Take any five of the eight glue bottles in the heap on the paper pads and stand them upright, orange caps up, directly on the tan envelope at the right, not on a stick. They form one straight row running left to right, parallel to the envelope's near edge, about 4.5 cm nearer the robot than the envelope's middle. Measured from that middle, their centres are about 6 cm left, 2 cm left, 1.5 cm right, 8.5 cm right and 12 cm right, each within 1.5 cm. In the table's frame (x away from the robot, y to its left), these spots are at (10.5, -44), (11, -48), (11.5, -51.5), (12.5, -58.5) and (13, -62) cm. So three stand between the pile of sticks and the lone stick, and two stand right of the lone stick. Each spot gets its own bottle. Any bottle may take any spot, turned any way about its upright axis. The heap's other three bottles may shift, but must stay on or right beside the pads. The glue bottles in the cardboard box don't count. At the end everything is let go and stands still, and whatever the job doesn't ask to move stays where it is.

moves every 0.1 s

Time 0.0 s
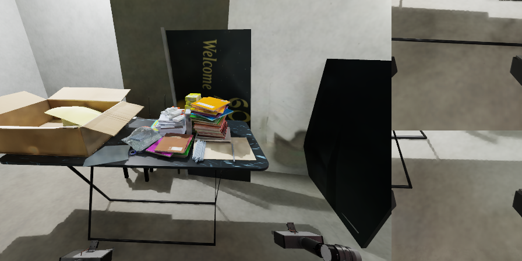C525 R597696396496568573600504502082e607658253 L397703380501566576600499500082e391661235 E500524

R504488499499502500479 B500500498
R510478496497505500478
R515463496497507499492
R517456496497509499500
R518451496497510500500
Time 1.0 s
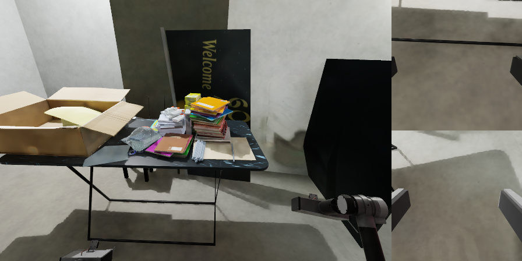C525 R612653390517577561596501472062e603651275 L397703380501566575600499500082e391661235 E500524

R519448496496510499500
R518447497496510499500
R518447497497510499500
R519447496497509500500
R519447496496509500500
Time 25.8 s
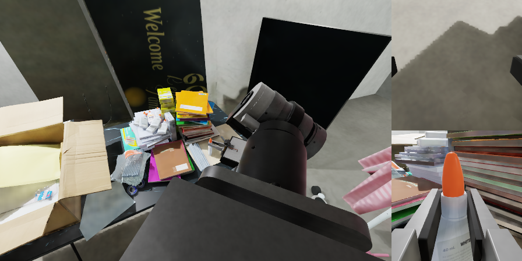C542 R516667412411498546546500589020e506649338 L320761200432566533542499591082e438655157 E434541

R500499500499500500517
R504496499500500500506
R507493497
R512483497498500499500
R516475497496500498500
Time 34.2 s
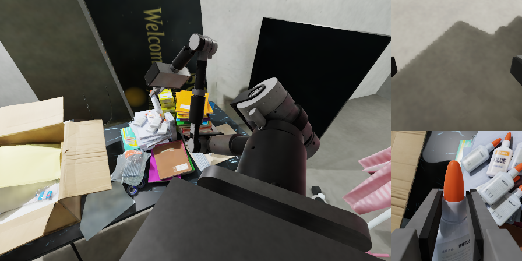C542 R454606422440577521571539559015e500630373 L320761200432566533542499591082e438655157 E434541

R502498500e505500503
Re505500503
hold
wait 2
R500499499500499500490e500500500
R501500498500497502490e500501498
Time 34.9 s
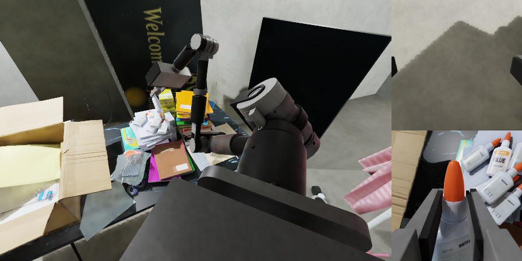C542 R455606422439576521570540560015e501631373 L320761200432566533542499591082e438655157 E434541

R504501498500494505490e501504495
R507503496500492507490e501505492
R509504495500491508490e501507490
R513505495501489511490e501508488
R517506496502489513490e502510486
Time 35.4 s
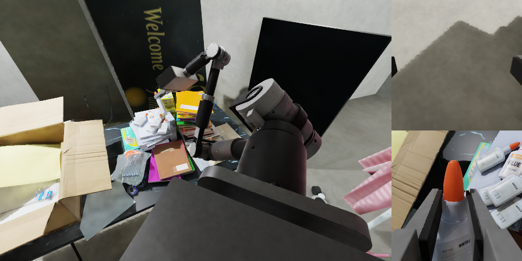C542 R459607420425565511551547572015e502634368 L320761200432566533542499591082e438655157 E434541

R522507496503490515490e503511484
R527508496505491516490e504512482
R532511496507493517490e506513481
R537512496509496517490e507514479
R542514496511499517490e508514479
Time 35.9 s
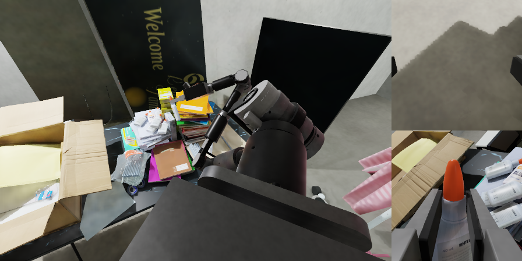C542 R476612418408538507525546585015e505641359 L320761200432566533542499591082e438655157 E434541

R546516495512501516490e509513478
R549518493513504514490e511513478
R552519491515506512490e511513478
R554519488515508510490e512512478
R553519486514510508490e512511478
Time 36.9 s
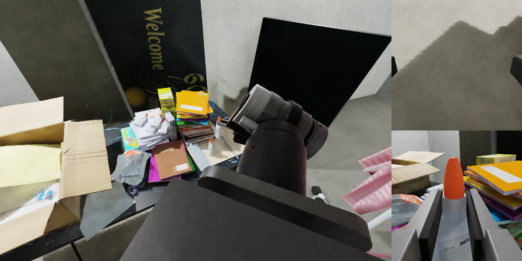C542 R525628404409501542542504591015e515652338 L320761200432566533542499591082e438655157 E434541

R522506488506506499490e506503491
R513504493503504499490e503502495
R505501498e501500498
hold
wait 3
R501506504500500501490e501500499
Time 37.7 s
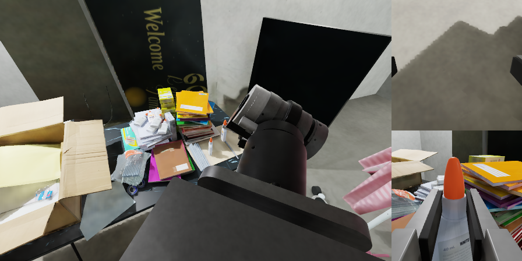C542 R530630402412500547547500588015e517653336 L320761200432566533542499591082e438655157 E434541

R503523516501500502490e504501496
R503545528501501502490e508503493
R498564532e510503490
R492572526e511503490
R487566517498498499490e510503491
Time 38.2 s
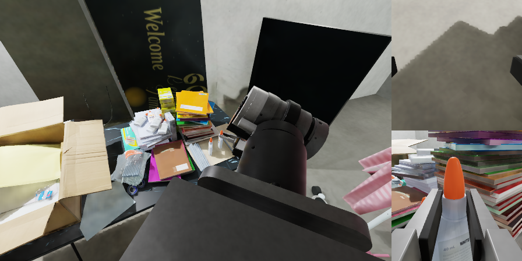C542 R529659416412499548548500588015e520654332 L320761200432566533542499591082e438655157 E434541

R489544507e507502494
R495517501e502500497
R499502500
hold
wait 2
R500500500500500499517
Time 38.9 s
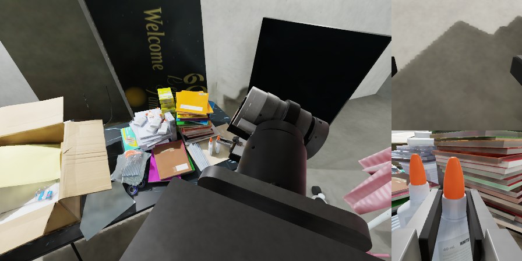C542 R527666417412500547547500588020e522654331 L320761200432566533542499591082e438655157 E434541

R500499500500500499517
R503496498500500500506
R507493497
R509482497498500499500
R509472497496500498500
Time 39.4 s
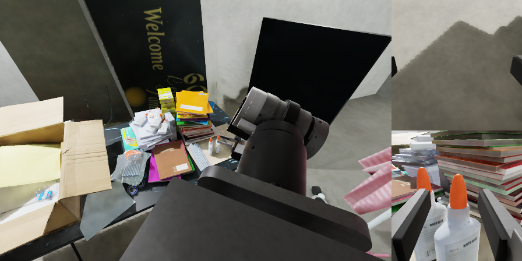C542 R529661415411502546546502589032e522654332 L320761200432566533542499591082e438655157 E434541

R502460502494501496500
R495452506492501496500
R488450510491501495525
R483450512491501495525
R480450513490501494507
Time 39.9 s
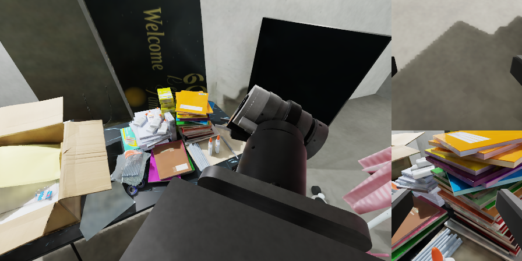C542 R525637419413517546549515586057e519652341 L320761200432566533542499591082e438655157 E434541

R478452515488501494500
R477454515487501493500
R477456514486501492500e506487536
R478462512485501492500e510487536
R479469510485501492500
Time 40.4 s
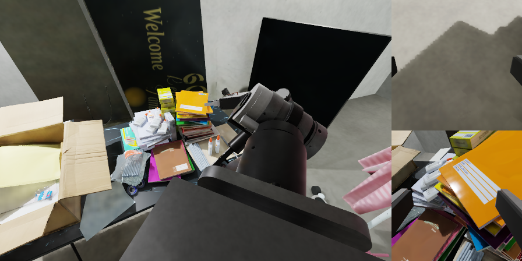C542 R513616426417540539553534578057e520645359 L320761200432566533542499591082e438655157 E434541

R480474509485501492500
R480476509485501492500
R484482507487501494500
R487486506490500495500
R493492503495500497500e507494511
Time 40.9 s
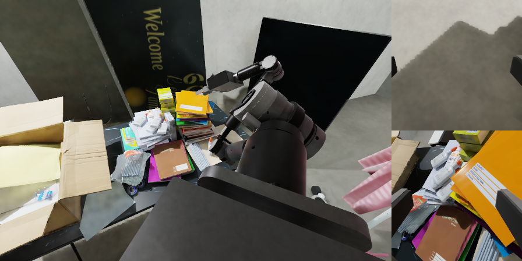C542 R504607430423557528558546568057e521636375 L320761200432566533542499591082e438655157 E434541

R498496501e507500502
hold
hold
hold
R497500502498500500500e498499500
R488503506494501501500e493497501
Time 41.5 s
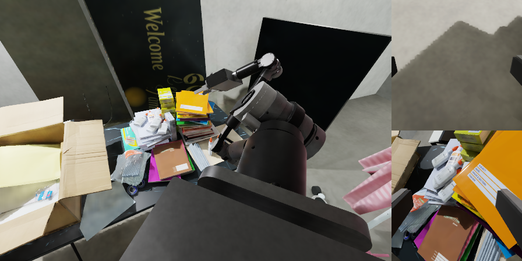C542 R503608430423558526558547566057e522636375 L320761200432566533542499591082e438655157 E434541

R475507511488502502500e486495501
R462510515482502502500e480492503
R449513517477503500500e475489504
R438517517474504497500e471486505
R430521514473505494500e467483504
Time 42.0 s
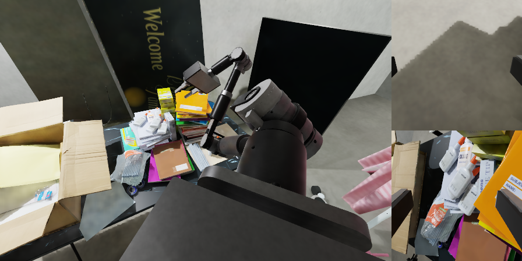C542 R482614438424564510562567541057e512632377 L320761200432566533542499591082e438655157 E434541

R425524509474506489500e465481504
R424526504476507484500e465478505
R427527500478508480500e466475505
R434528498483510477500e467473505
R444528497488511475500e469473504
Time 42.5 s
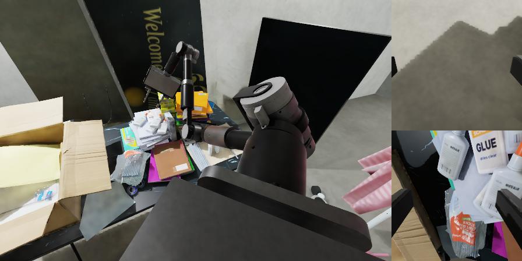C542 R442632442451586488587549496057e493619380 L320761200432566533542499591082e438655157 E434541

R456526497493512474500e472473503
R468521499498513474500e475474503
R477517502501512476500e478475503
R486513505504511479500e482477502
R493508506505509483500e486482501
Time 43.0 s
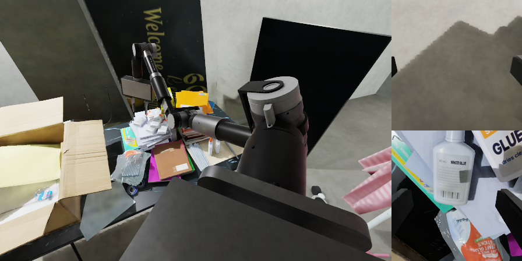C542 R429643443490599493596508473057e482607382 L320761200432566533542499591082e438655157 E434541

R497504506505507488500e490486501
R499501504503504493500e494492500
R499500501501501498500e498496500
hold
hold
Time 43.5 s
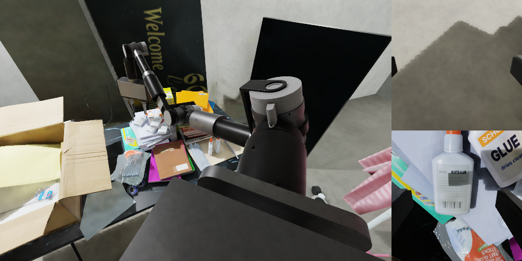C542 R428643444498600497595501468057e479604382 L320761200432566533542499591082e438655157 E434541

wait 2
R500505500500501500494
R500511500500501501494
R500513500500501502500
R500514500
R500514499500501501500
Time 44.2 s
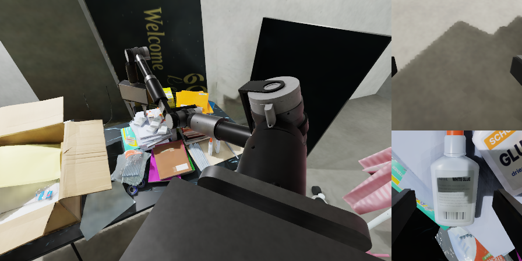C542 R428649445496600498594503467053e481607381 L320761200432566533542499591082e438655157 E434541

R500513499
R500513499
R499513499
R499512499
R500510500
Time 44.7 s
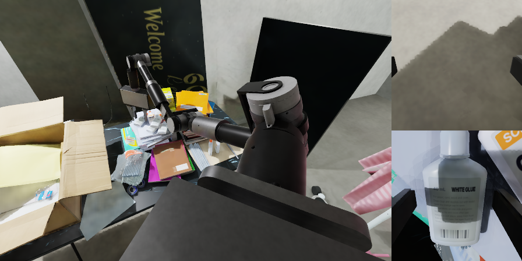C542 R428655444496600498594503466053e482609380 L320761200432566533542499591082e438655157 E434541

R500508500
R500505499
R500502499500500500478
R500501500500500501478
R500500500500500501491
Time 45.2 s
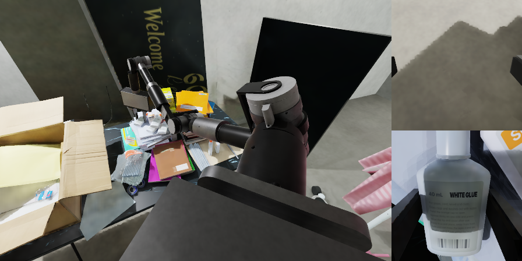C542 R428657444495600498594504466040e482611379 L320761200432566533542499591082e438655157 E434541

R500500500500500500491
R500500500500500500491
R502491499
R503483499501498500490
R509475498504493502490
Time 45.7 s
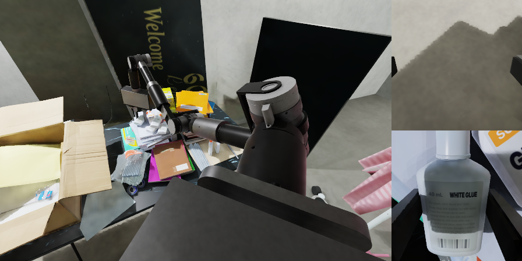C542 R429653443494600499595505469040e483612379 L320761200432566533542499591082e438655157 E434541

R516469497507489504490
R520470497509487505490
R523473497509485505490
R524475498509485505490
R524477499509486506490
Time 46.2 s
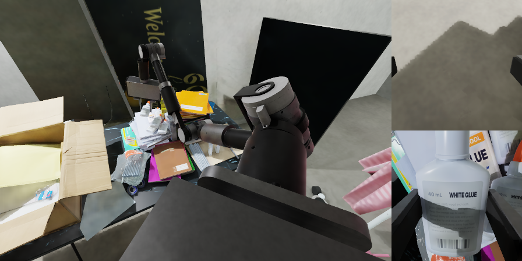C542 R438639441485598511599516495040e491620378 L320761200432566533542499591082e438655157 E434541

R525477499509486505490
R527477500509485505490
R528476501509485505490
R529476502509486505490
R530475503509486505490
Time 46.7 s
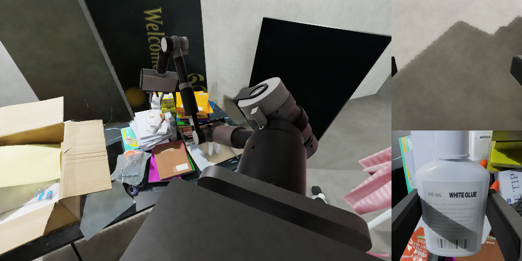C542 R453625441469593521593524529040e506626381 L320761200432566533542499591082e438655157 E434541

R531475503509485505490
R531474503510485506490
R532474503509486506490
R533474504509486505490
R533473505509486505490
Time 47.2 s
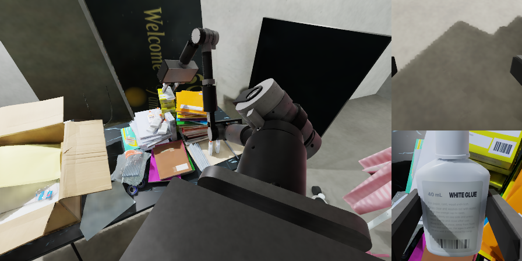C542 R467612442455586525579525556039e519627386 L320761200432566533542499591082e438655157 E434541

R533473505509486505490
R533473505509486505490
R532474504508486505490
R531475504508487505490
R523481504506491504490e520493508
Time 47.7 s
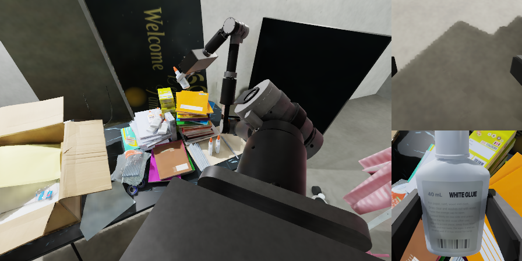C542 R485598443440576524557520579039e531623391 L320761200432566533542499591082e438655157 E434541

R516488503504494502490
R508495502502497501490
R502498501
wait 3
R501500500e500500500
R505501501500498502490e499501498
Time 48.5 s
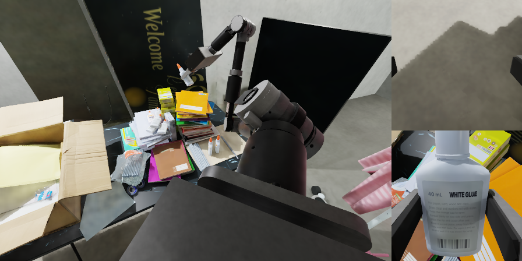C542 R488595444437574524553519582039e535622392 L320761200432566533542499591082e438655157 E434541

R509503503500496504490e499503496
R514506504500495506490e499506494
R519509504500493508490e498508492
R523512504501493510490e498509491
R527515504502493511490e499511489
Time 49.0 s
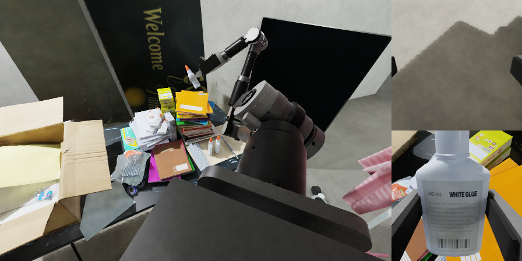C542 R498600446425564517540523589039e534626389 L320761200432566533542499591082e438655157 E434541

R532520503503493512490e500512487
R536524502504494514490e501513486
R539528500505495515490e502515484
R541531497507497516490e503515483
R542534494508499515490e504515483
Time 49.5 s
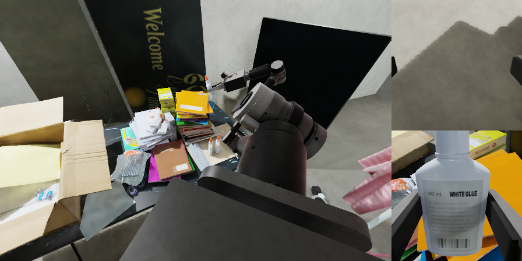C542 R518614446410541516525519595039e535633381 L320761200432566533542499591082e438655157 E434541

R543536491509501514490e505515483
R543535489509503514490e507514483
R542535486509504512490e507513483
R539534484509505510490e507512484
R535531483509506509490e506511484
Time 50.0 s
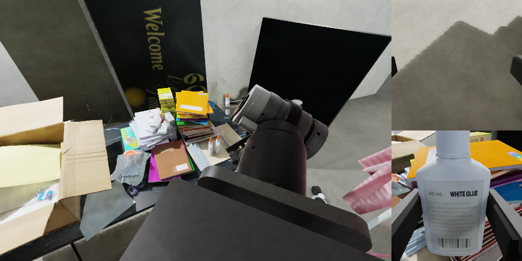C542 R539632439405517526528506596040e538640373 L320761200432566533542499591082e438655157 E434541

R531526484508507507490e506509486
R525521485506506505490e505507488
R518516488504504504490e504505492
R511510493502503502490e503503495
R504503498e501501498
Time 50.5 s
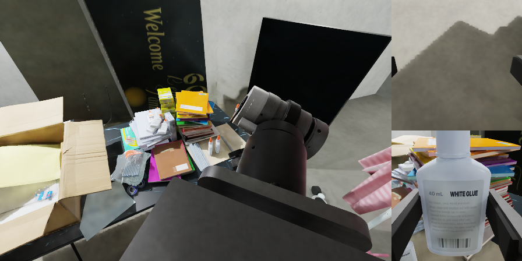C542 R549640433407507535535500594040e540643367 L320761200432566533542499591082e438655157 E434541

hold
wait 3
R497510498e499503494
R487537493501499501490e494511480
R476565485501499502490e489518464
R469580475e486520455
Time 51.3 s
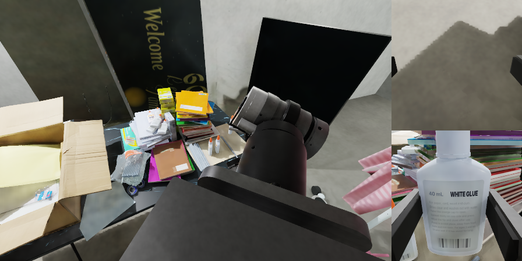C542 R542659429406506535535498594040e537648359 L320761200432566533542499591082e438655157 E434541

R470575470e487517457
R480550476498500501490e492510470
R491521488e496504487
R498504497
hold
